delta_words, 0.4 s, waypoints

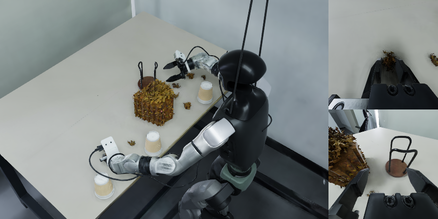R 17 1046 1190, -92 37 -13, -13 3 99, 82. L -221 1135 813, -41 59 69, 86 0 52, 27. Camera 1145, 0 73 68, 100 0 0

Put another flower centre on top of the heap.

R right 0 L right 2 down 3 tipaway 0 close 9
